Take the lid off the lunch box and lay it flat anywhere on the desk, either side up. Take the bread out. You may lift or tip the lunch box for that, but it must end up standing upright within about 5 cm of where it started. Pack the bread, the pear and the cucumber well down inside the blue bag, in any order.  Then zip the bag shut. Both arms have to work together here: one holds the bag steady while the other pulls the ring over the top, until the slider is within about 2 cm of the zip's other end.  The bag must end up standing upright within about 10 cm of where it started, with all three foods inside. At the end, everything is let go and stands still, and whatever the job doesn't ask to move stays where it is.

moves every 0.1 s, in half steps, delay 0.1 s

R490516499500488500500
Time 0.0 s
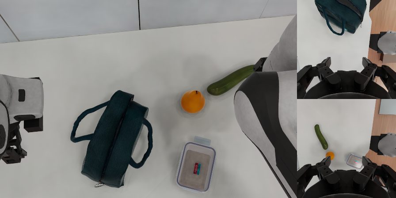C569 R561682315502600498513498401085e574596198 L435680300498600498511499401085e451596183

R482534497500474500500
R464562495500452500500
R451588493500436500500
R441606491498426502500
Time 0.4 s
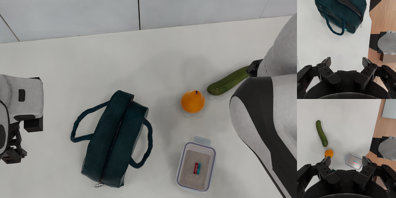C569 R558685315502600500527499404085e575595199 L435680300498600498511499401085e451596183

R439614491498422500500
R440614493498420500500
R444614494498420500500
R448612494496420497500
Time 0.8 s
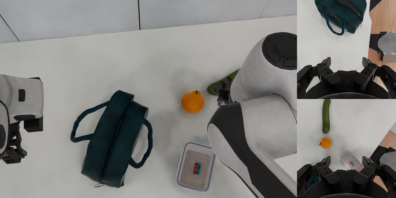C569 R547701313500600501565501424085e578593206 L435680300498600498511499401085e451596183

R450614495496420497500
R454614497498420498500
R458618498498420498500
R472604498499440496500
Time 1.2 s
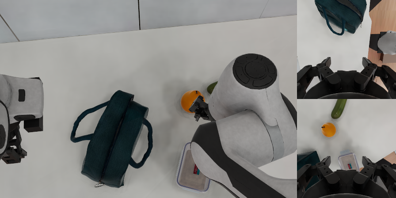C569 R538715312499600502590502456085e577590218 L435680300498600498511499401085e451596183

R482590497497458495500
R494562499497476495500
R500538502498486498500
R502520502500490498500
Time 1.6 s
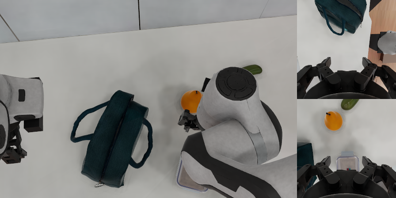C569 R536725311499600500595501469085e574588228 L435680300498600498511499401085e451596183

R501510504500492498500
R502508502500494498500
R502508502500494498500
R502508502500494498500
R502508502500494498500
R502508502500494498500
R502508502500494498500
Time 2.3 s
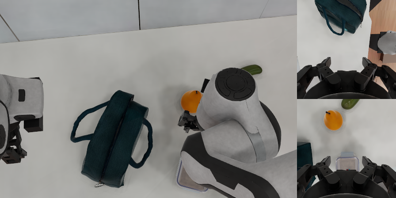C569 R536726311500600500596500470085e573588230 L435680300498600498511499401085e451596183

R500508502
R500508502
R500508502
R500508502
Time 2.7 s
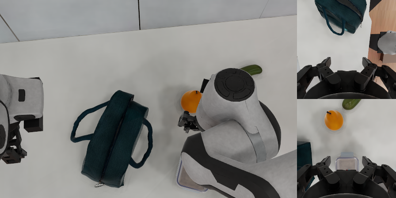C569 R536726311500600500596500472085e574588230 L435680300498600498511499401085e451596183

R500506502
R500506502
R500506502
R502506502
R502506502
R500504500
R500504500
hold
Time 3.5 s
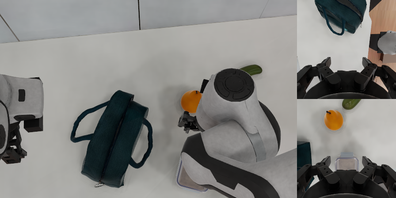C569 R536726311500600500596500472085e573588230 L435680300498600498511499401085e451596183

hold
hold
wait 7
R500512502
R502526502
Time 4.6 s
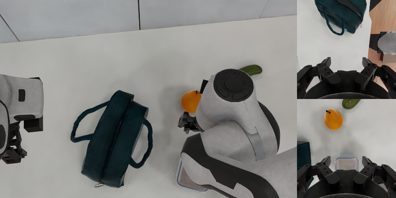C569 R536727311500600500596500472085e573588232 L435680300498600498511499401085e451596183

R502550502
R504570499
R505570497
R505562493
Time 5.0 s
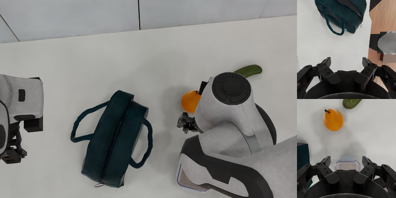C569 R536732313500600501596500473085e570588237 L435680300498600498511499401085e451596183

R505538493
R503518496
hold
R498494500
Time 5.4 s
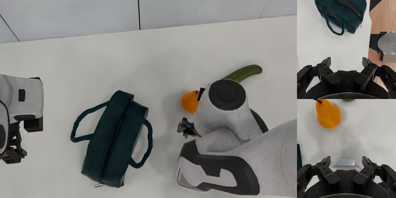C569 R537740312501600500596499473085e566589245 L435680300498600498511499401085e451596183

R498492502500500502460
R498492500500502502460
R500494500500502502460
R500494498500502502460
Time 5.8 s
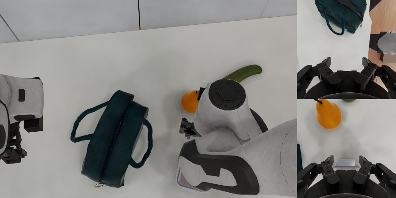C569 R537739312501600500596499473054e566589245 L435680300498600498511499401085e451596183

R498494498500502502460
R498494498500502502460
R498494498500502502460
R498494498500502502460
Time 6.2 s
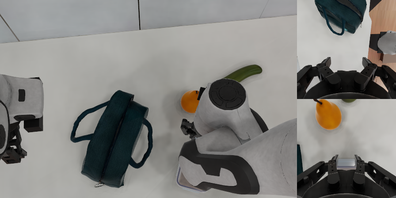C569 R537739312501600500596499473043e566589245 L435680300498600498511499401085e451596183

R498494498500502502460
R498494498
R498494498
R498494498
R498494498
R498494498
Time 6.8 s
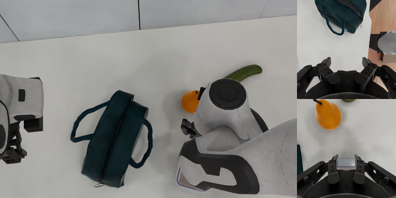C569 R537739312501600500596499472043e566589245 L435680300498600498511499401085e451596183

R498494498
R500494498
R500494498
R501496496
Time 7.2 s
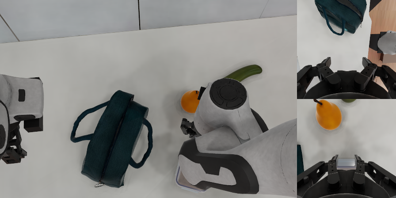C569 R537739312500600500596500472043e566589245 L435680300498600498511499401085e451596183

R501498496
R503498494
R503498494
R503498494
R503498494
R503498494
R503498496
R503500496
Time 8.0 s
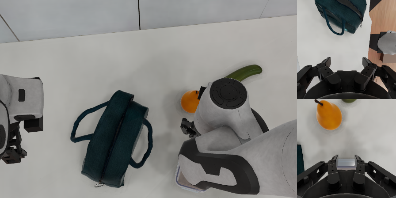C569 R536739312500600500596500472043e566588245 L435680300498600498511499401085e451596183

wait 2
R503502496
R505474505
R510446514
R520402541502506500490
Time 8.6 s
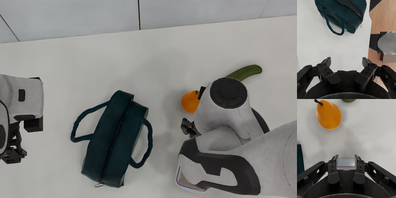C569 R537738312500600499596499472043e567588243 L435680300498600498511499401085e451596183

R530366569502512500490
R538346597504528499490
R544344612504540499490
R543354622505552497490 L498510516502500486500
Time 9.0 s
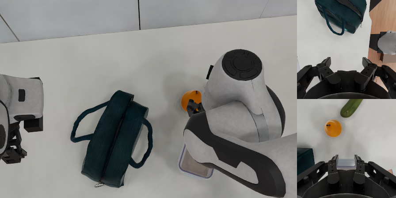C569 R539720320498600499594501465043e573588232 L435680300498600498511499401085e451596183

R536368627501560494490 L497520534504500472500
R518384636499562494490 L495538562506500448500
R503392644497564493490 L491554588508500432500
R473414654497564493490 L488564605508500422500
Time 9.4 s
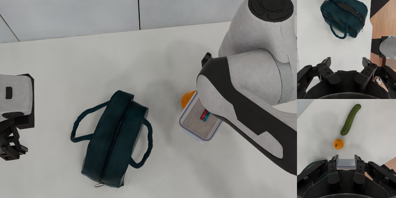C569 R544694338497600502579503439043e574588230 L435683304519598503512501401085e447594190

R446434662495564493490 L487570617506500422500
R405476652493564493490 L486572621504502422500
R374508639493564493490 L487574626505502426500
R350546613493564495490 L490572624505504426500
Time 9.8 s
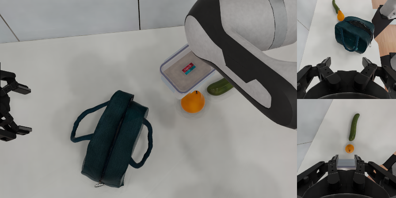C569 R536682354498600503561503421043e569588240 L434690317555583509514502401085e439589209

R337568589493564495490 L490572622505504426500
R337584565495564495490 L490570622507504424500
R339590549497564495490 L488574622509504425500
R345594538498554498490 L488576620509504425500
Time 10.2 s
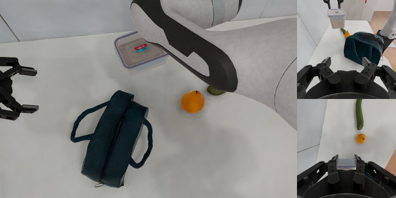C569 R512689362499600500535500406043e560592256 L435697333584553513515500401085e435593243

R348596532500542498490 L489578616512504423500
R378584530502528498490 L503574616511504427500
R406572531503520496490 L513570613513504429500
R449550533503514496490 L527554591509504451500
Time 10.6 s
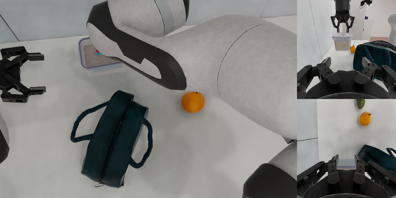C569 R490700362499600498518498402043e551597266 L436707349597517515516499401085e428612273

R477532535505510497490 L536536570508506473500
R493520535505510497490 L524514542506504489500
R499516532505510497490 L510492526507502495500
R500516530505508497490 L496484514505500497500
